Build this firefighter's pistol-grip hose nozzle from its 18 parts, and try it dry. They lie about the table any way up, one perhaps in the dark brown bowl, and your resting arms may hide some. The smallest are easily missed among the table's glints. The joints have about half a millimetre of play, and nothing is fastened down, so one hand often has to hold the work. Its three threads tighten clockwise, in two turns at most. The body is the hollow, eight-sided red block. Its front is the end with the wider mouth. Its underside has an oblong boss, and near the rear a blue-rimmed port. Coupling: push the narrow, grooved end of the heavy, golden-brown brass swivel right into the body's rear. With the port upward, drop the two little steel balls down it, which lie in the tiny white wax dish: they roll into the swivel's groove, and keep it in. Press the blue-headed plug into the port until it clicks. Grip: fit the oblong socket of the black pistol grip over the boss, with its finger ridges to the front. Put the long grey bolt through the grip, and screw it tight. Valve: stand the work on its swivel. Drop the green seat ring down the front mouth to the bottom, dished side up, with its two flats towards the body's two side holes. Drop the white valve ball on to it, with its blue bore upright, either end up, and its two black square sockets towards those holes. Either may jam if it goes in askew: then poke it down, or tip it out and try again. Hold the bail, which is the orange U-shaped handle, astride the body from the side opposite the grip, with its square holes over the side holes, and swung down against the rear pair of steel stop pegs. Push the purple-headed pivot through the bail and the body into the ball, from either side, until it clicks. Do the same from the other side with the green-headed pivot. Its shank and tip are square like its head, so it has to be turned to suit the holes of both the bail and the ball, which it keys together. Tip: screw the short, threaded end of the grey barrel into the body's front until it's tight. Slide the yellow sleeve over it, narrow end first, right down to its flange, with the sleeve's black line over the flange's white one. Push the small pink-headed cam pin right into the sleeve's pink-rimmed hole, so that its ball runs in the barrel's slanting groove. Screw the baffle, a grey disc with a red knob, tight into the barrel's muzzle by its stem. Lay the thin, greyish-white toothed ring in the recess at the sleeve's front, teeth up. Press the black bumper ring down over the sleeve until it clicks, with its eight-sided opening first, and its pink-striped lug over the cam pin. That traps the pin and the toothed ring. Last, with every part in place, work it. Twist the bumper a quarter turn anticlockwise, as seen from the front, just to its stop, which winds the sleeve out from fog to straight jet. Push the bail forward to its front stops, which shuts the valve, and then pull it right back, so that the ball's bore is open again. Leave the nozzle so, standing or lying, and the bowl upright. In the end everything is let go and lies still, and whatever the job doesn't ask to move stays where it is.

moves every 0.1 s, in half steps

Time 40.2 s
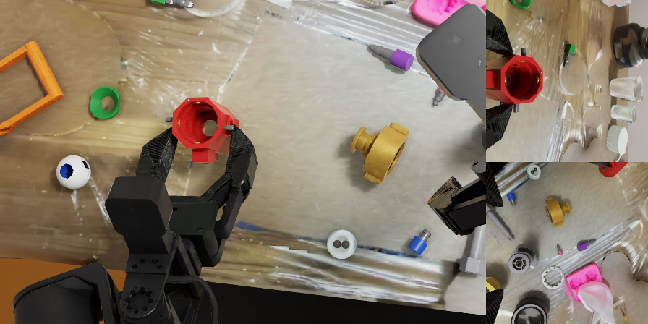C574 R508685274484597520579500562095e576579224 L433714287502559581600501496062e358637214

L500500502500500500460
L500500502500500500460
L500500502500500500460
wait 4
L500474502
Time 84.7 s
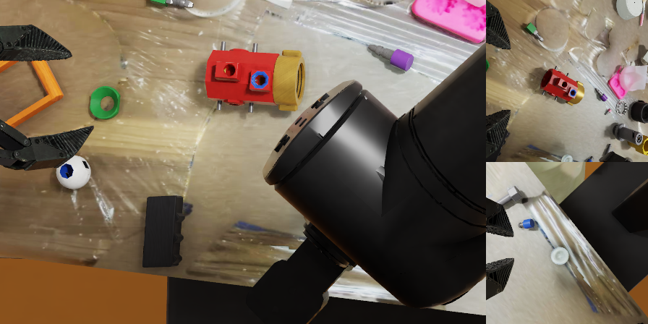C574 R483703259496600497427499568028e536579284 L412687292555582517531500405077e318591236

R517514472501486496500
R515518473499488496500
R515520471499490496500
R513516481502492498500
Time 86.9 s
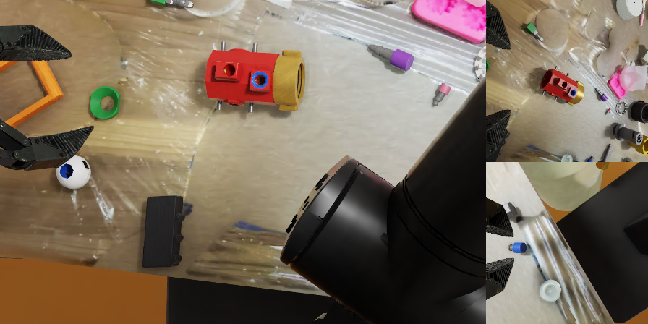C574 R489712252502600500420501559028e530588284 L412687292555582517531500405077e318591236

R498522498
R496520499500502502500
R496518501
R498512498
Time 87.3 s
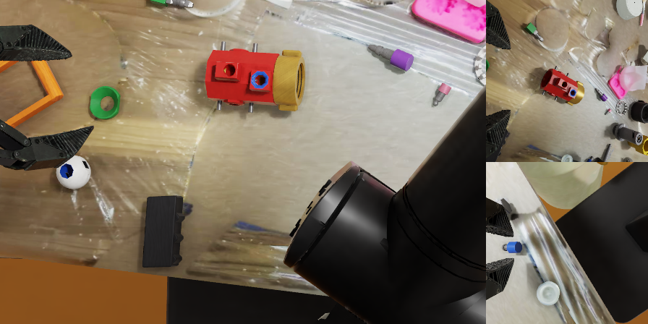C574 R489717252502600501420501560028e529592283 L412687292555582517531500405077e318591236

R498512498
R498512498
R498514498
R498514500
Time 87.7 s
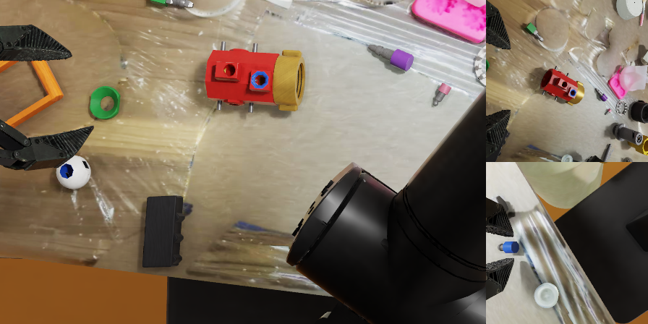C574 R489719252501600501420500561028e529593283 L412687292555582517531500405077e318591236

R500510500500500500471
R500504498500500500471
R500500498500500500479
R500500498500500500485
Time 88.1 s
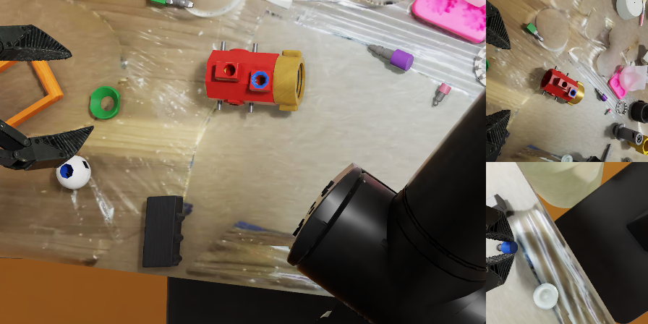C574 R489720252501600502420500561015e529594282 L412687292555582517531500405077e318591236

R500500498500500500485
R500500498500500500485
hold
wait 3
R498472500
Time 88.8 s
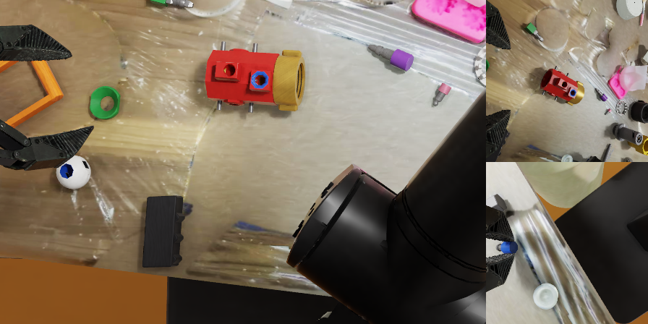C574 R489719252502600502420500560015e530593282 L412687292555582517531500405077e318591236

R496444501498502502490
R478436522498514513490
R462440548498524523490
R462454556499528529490
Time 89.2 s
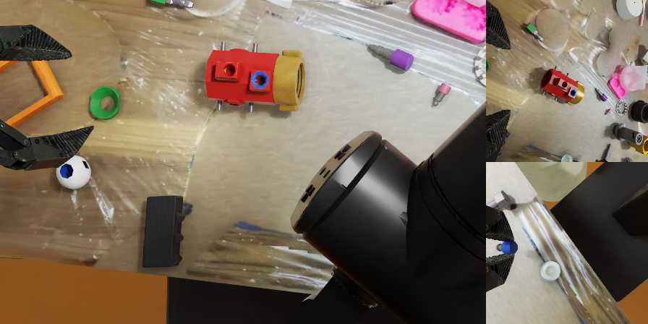C574 R483709255490600500427493568015e538585281 L412687292555582517531500405077e318591236

R469466553499528529490
R475476543497528529490
R477480543499528529490
R483484540499530527490
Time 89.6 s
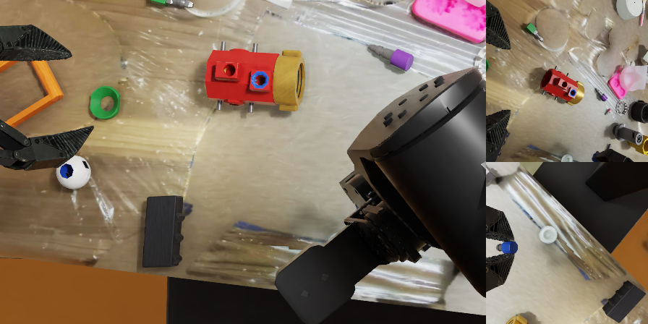C574 R477704262470595501443481580015e552579272 L412687292555582517531500405077e318591236

R480484536497530527490
R482488534497528527490
R483490532497528527490
R485492529497528527490
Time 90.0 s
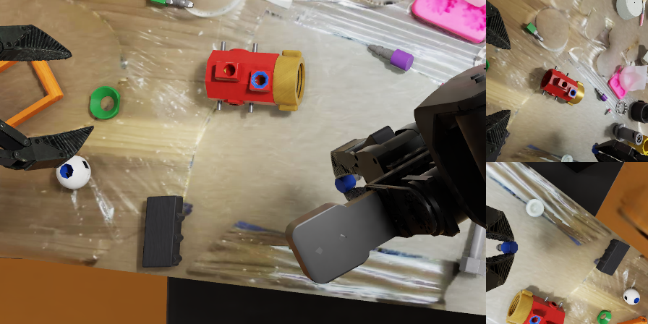C574 R472701269452587506464473589015e560580263 L412687292555582517531500405077e318591236

R485492527497528529490
R484494525495528527490
R486494525495528527490
R482494526495528527490
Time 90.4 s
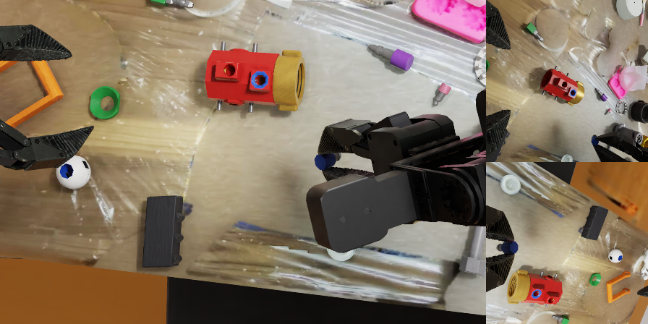C574 R468699274437576515487471595015e564583256 L412687292555582517531500405077e318591236

R486498523495528527490
R484496523497526527490
R486498521495526527490
R482498522495526527490
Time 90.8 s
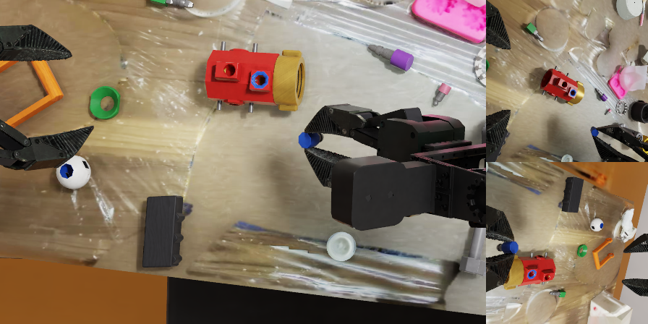C574 R464698279426562526511473596015e564589253 L412687292555582517531500405077e318591236

R482502522495526527490
R477500520495524529490
R478502522495524527490
R476502525495526527490
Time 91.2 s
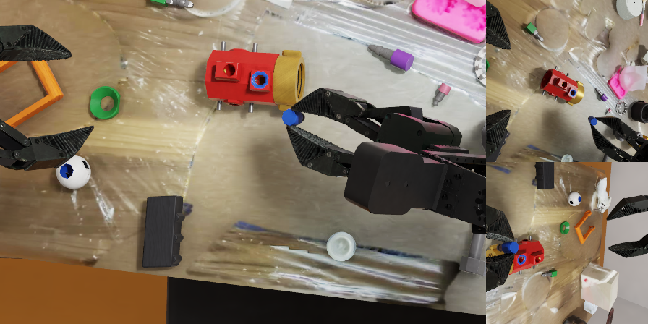C574 R460697285421547539533480592015e560598252 L412687292555582517531500405077e318591236

R472502525495526529490
R470506526495524529490
R470508526495522525490
R479508516497516517490
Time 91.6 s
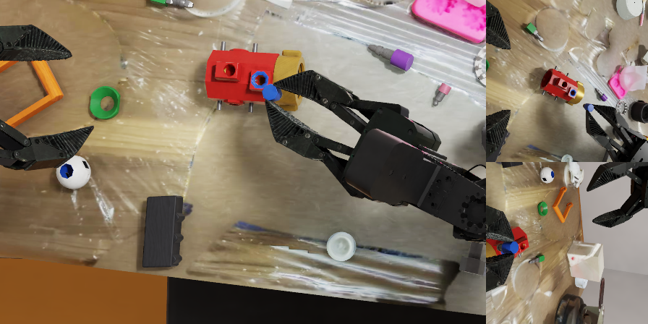C574 R455697291421534551551490585015e554608252 L412687292555582517531500405077e318591236

R482508513498510513490
R484508515498508511490
R485508517498508509490
R486506513497506507490
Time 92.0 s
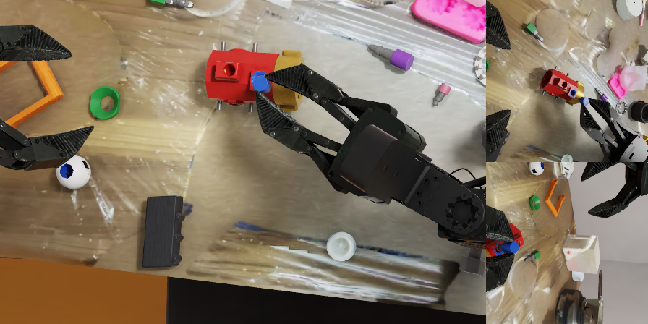C574 R452699293422529555556494583015e550614251 L412687292555582517531500405077e318591236

R488506512499506506490
R490504512499506508490
R490504512499506506490
R490506512499506506490
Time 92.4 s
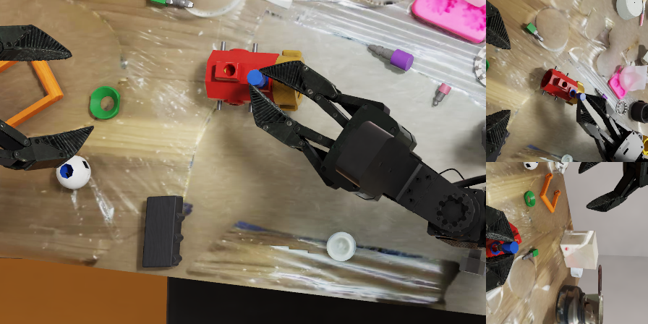C574 R450700296423526558559497580015e546617250 L412687292555582517531500405077e318591236

R494500509499504504490
R497500505
hold
R501498504
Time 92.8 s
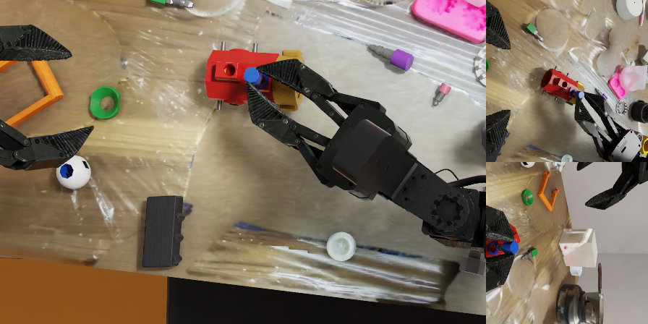C574 R450700296423526559560498580015e545619250 L412687292555582517531500405077e318591236

R501498504
R501498504
R501498504
R501496504
R501496504
R501496504
R501498504
R501498504
R501498504
R501498504
R501498504
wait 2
R500504502
R502508502498500500490
R502514498496500499490
R499514496
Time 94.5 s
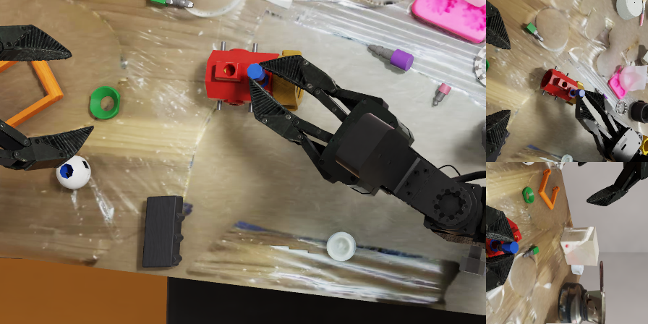C574 R450701297423527558560499580015e545619250 L412687292555582517531500405077e318591236

R499514494
R499514494
R497514496
R500514498
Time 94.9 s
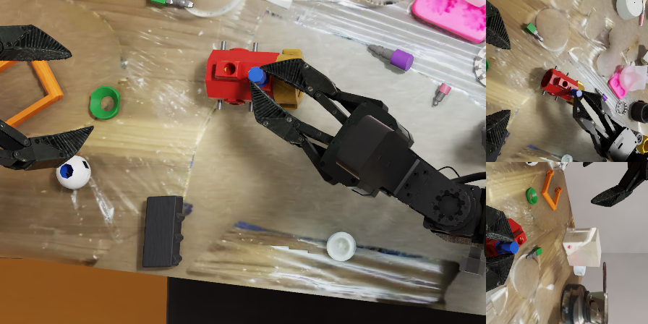C574 R450704297423527558560499580015e543620249 L412687292555582517531500405077e318591236

R500514498
R500514498
R500512498
R499510496
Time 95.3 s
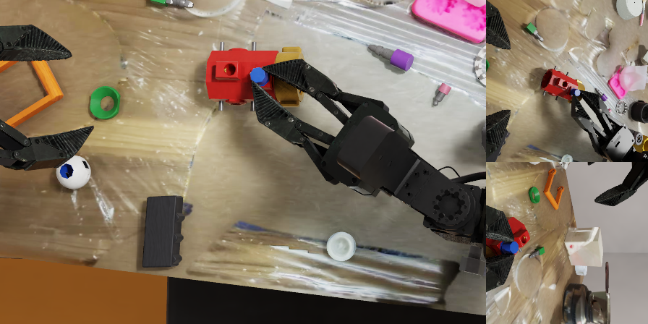C574 R450705297423527558560499580015e542622249 L412687292555582517531500405077e318591236

R501508496
R503510495
R503510495
R501508496
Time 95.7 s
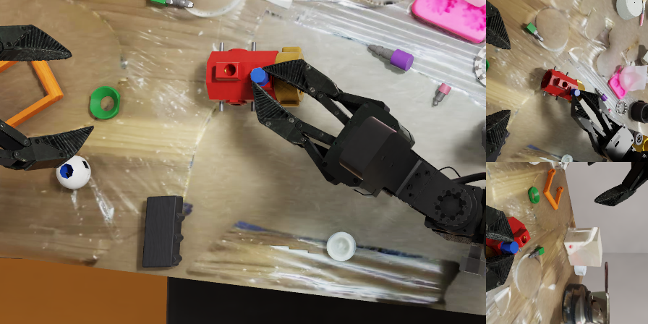C574 R450705297423526558560499580015e542622249 L412687292555582517531500405077e318591236

R499504496
R498500498
hold
hold
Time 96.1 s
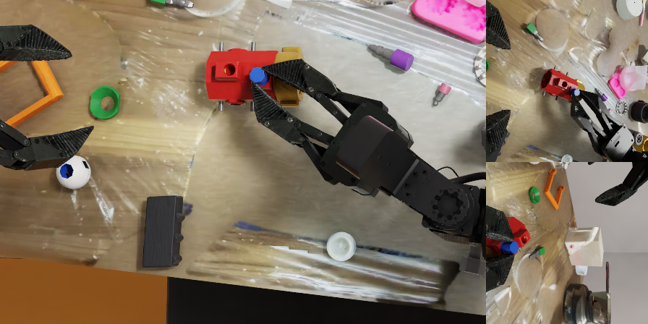C574 R450705297423527558560499580015e542622249 L412687292555582517531500405077e318591236

hold
hold
R500502498498500500516
R500502498498500500516
R500500498500500500514
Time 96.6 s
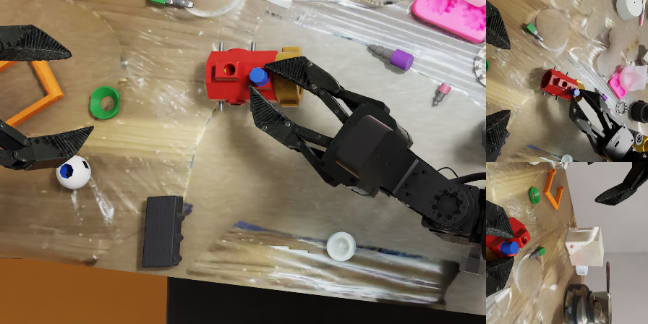C574 R450705297423527558561500580026e542622249 L412687292555582517531500405077e318591236

R500500498500500500506
hold
hold
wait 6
R521494484 L505494483505516505495
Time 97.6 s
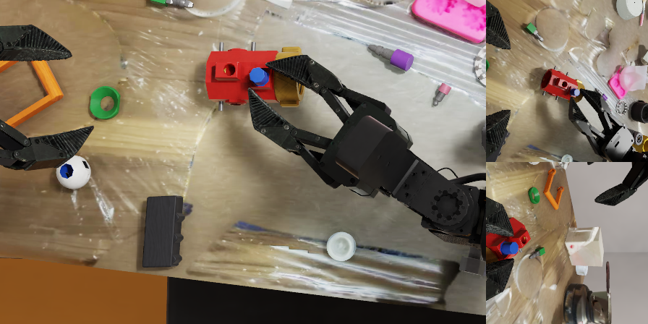C574 R450705296423527558560500580030e543621249 L412687291554582517529501404076e318591236

R541486468 L508488466508530509495
R559476465497500494500 L512492463508532509493
R562466470494498491500 L507500470508528511495
R550466487497500492500 L506502477505520507500
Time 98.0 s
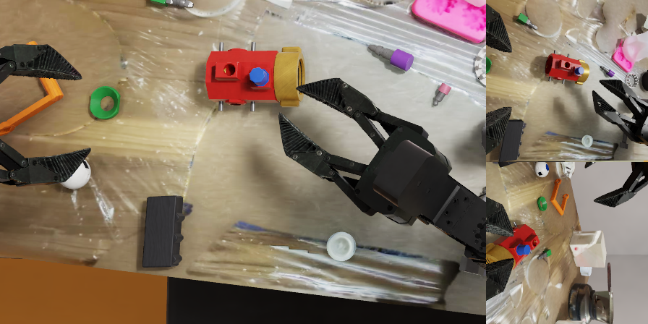C574 R460701289424532556559500580030e553612247 L412686285551585511509508401070e318591236

R548460497491496483500 L510502478505524507500
R548454497483492473500 L508506476508532511500
R550442515484492470500 L511508473508536511500
R541444521486492470500 L511510472508536511500
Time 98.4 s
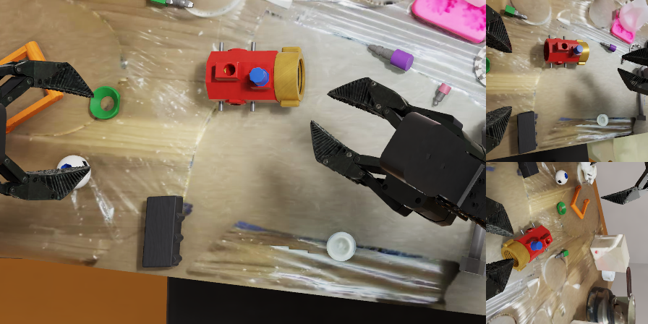C574 R469695286429553546554500584030e566594245 L413688281545589505485513402069e319593237

R534452520486492470500 L512508475508534511495
R531452523487490472500 L512508475508534511495
R531454523487488472500 L510508478510534510494
R531454525487486472500e514452487 L510510476508534511500
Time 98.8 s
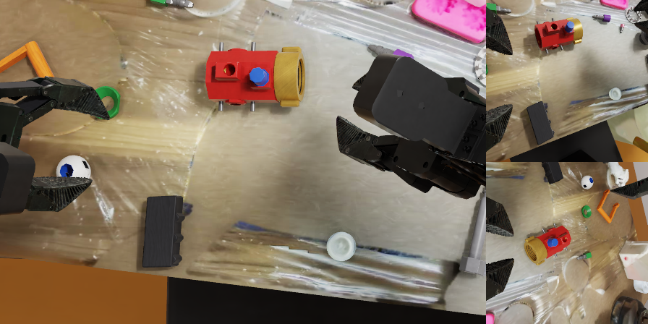C574 R475690286438571533547501588030e571581242 L413690277539592502463517409065e320595239

R540468529489484474500 L510510476508534511500
R549482532491482475500 L510510478508534511500
R533492524495490485500 L508512478508534511500
R508490521 L509512480508534511500
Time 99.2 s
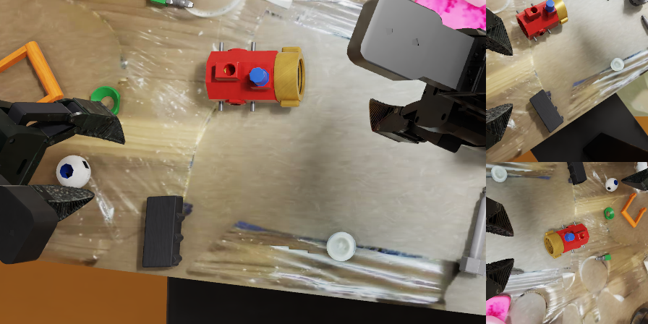C574 R483687289448583520538501593030e572575243 L415692272530595499438519424063e322599241

R499496508 L506514479508534511500
R499498504 L506514479508534511500
R499498504 L504516479508534513494
R499498504 L507516480508536513494
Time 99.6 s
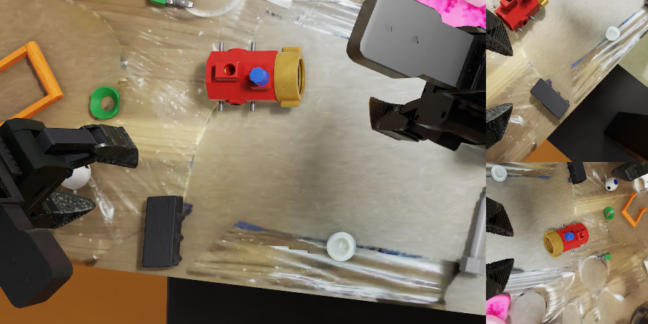C574 R484687289448583520538501593030e572575243 L415695269521598499420517443061e325602243

R499498504 L508516478508536511494
R499498504 L507516480508534511500
R499498504 L506518479508534513500
R499498504 L506520479510534512500
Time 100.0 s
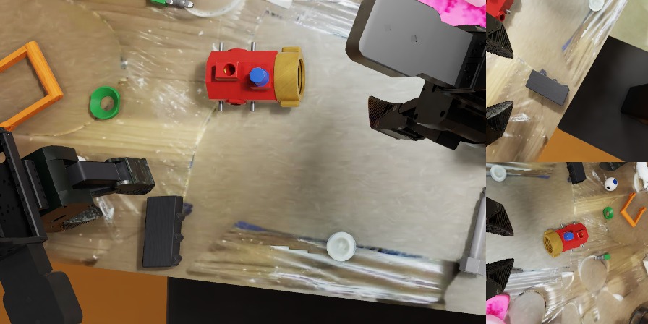C574 R483686289448583520538501593030e572575243 L416698265512599502407512465057e328606246

L507522474508534513500
L507524472508536513500
L509528472508536511500
L507532470508534511500
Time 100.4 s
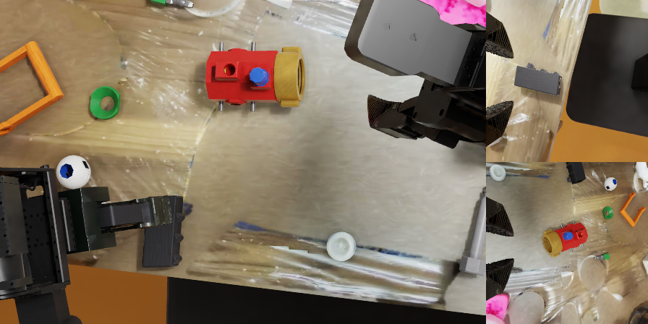C574 R483686290448583520538501593030e572575243 L417703260505600507401505490057e332611247

L505522481505520507500
L503520485503512506500
L502522487503512504500
L505522481501512504500
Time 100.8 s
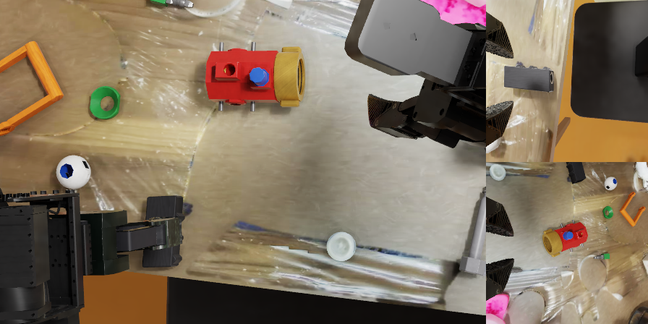C574 R483686290448583521538501593030e572575243 L417707257502600509400502500057e335614248

L503518485501508504500
L504516487500508502500
L502514489500508502500
L502514491502508502500
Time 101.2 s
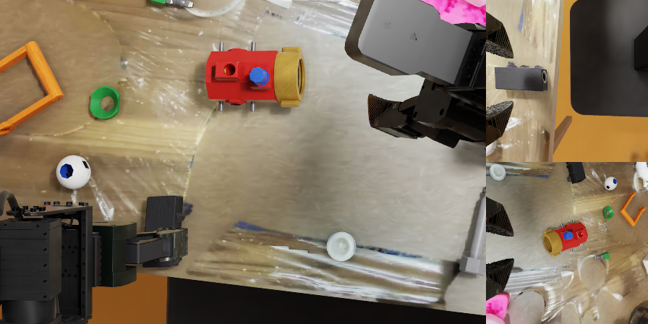C574 R483686290448583521538501593030e572575243 L417710255500600510400500505057e336615248

L504514491503506504500
L502512489
L503506493
hold
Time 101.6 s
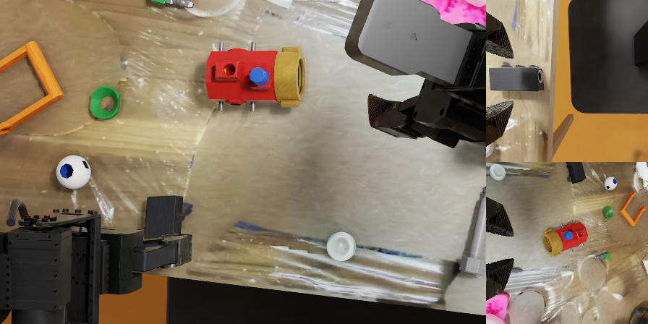C574 R483686290448583521538501593030e572575243 L418712254499599511400498508057e338617248

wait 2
L504514501
L505526505
L503526504
L500522502
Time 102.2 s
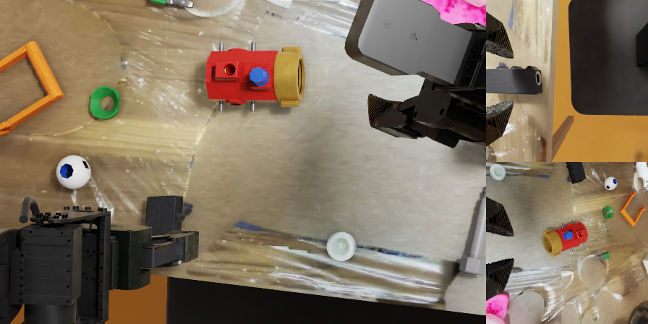C574 R483686290448583521538501593030e572575243 L418716255499599511400498508057e339618249

L500520502
L500518502
L500514500
L500514500
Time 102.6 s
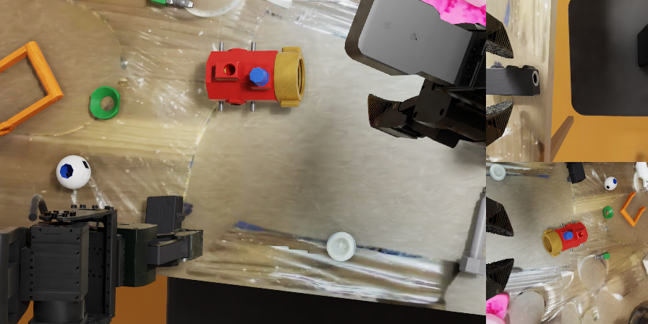C574 R483686290448583521538501593030e572575243 L418719256499599511400498507057e340619249

L500516500
L500514500
L500508498498502500460
L502502500498502500460
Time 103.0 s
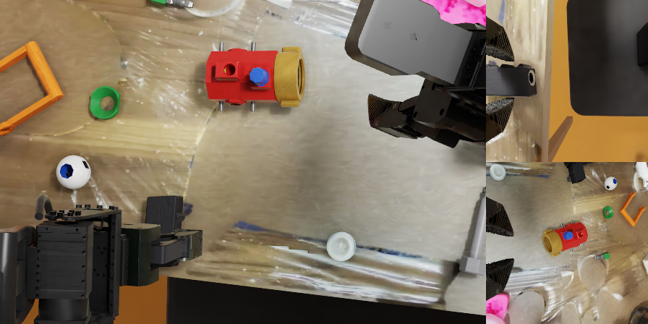C574 R483686290448583521538501593030e572575243 L418722255499599510400498508044e341620249

L502500502500500500460
L501498504502500500462
L498498502502500500461
L500500500500500500461
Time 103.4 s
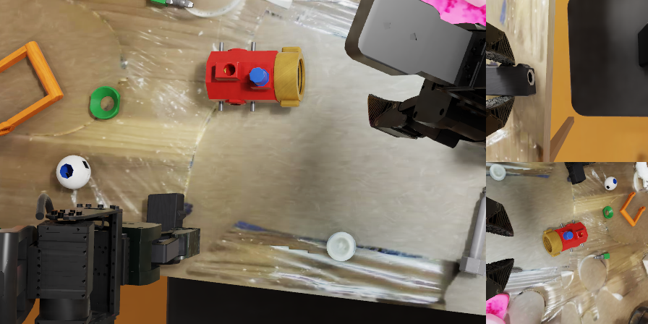C574 R483686290448583521538501593030e572575243 L419722256499599511400498508039e341620249

hold
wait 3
L500472502500500498490
L501444504499498496490
L510426521501486486490
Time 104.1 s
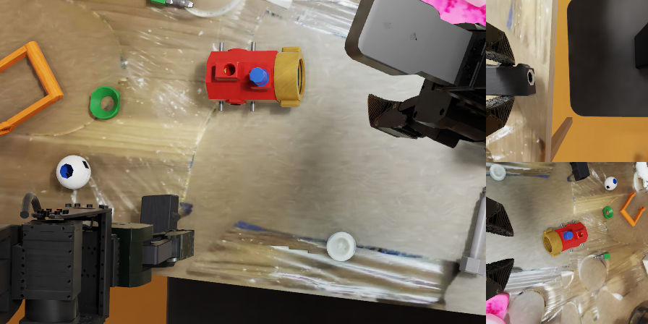C574 R483686290448583521538501593030e572575243 L419715256502599510400501506039e338617248

L518422533502476475490
L517438536501472473490
L514454532499472474490
L511468524499474474490
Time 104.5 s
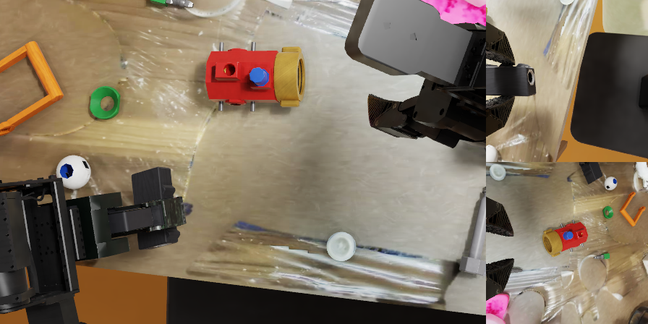C574 R483686290448583521538501593030e572575243 L423704262519597512403520487039e331610245

L509472525501474473490
L506476519499472474490
L506478519499472474490
L505482517500472476490
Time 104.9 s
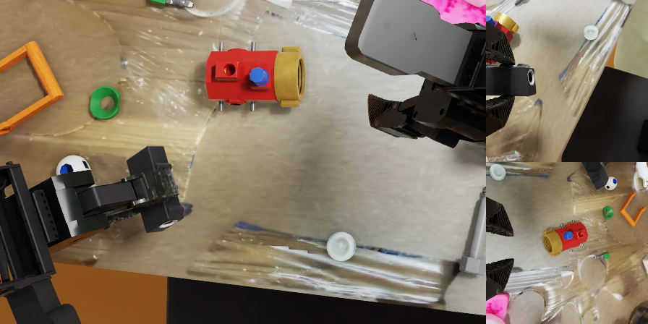C574 R483686290448583521538501593030e572575243 L426699267535592517413539469039e325605240

L505484515500474476490
L506484513499474474490
L505486515499472474490
L505488515497472474490
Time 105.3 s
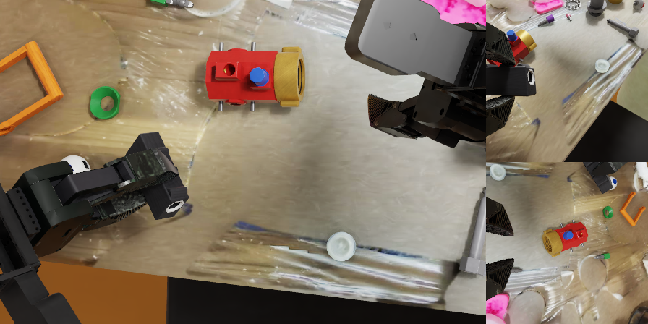C574 R483686290448583521538501593030e572575243 L428696270548584525430554454039e323602236

L505490513497474474490
L503490516499474474490
L501492514500472476490
L501492514500472476490
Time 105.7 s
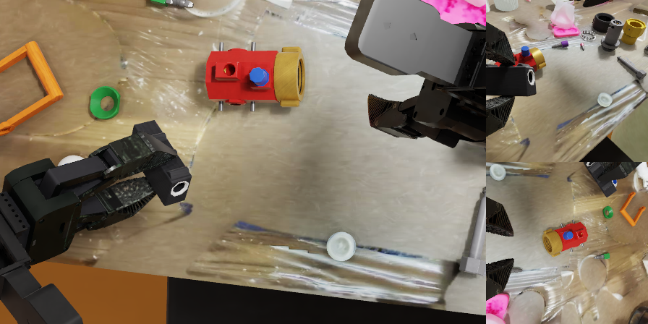C574 R483686290448583521538501593030e572575243 L430693274558573535453566442039e322601233

L504492511499474474490
L503494514500474476490
L501496516498472476490
L506494513497474474490
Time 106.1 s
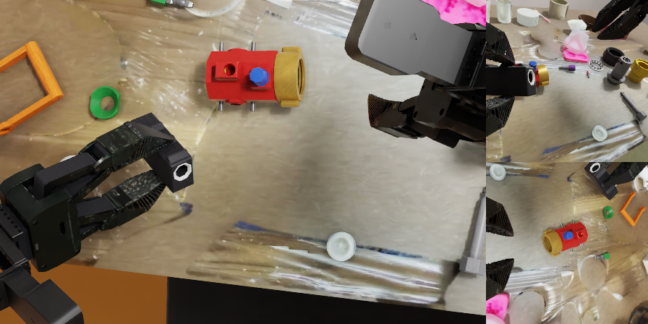C574 R483686290448583521538501593030e572575243 L431691277563562547478572434039e322603230

L507494515499474474490
L508494513499474474490
L508494513499474474490
L508494513499474474490
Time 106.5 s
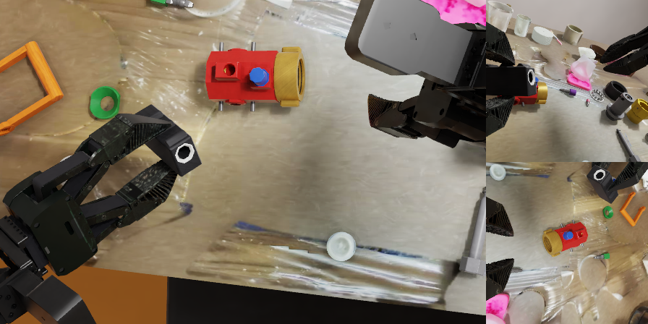C574 R483686290448583521538501593030e572575243 L433689281564549559506574433039e324606228

L506494513499474474490
L506494513499474472490
L507496515499474472490
L509498515499472474490
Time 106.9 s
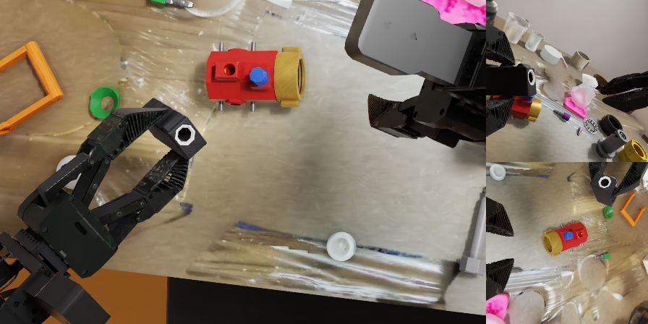C574 R483686290448583521538501593030e572575243 L434688284560537571533570436039e327612225

L509498515499472474490
L510496512499474474490
L507498515499474474490
L509498517499474472490
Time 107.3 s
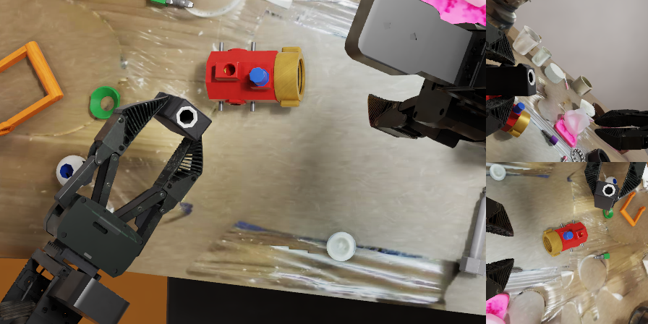C574 R483686290448583521538501593030e572575243 L436687287551526582558560445039e333619222

L507498517499474472490
L507498517499474474490
L507500517499474474490
L510500519499472474490
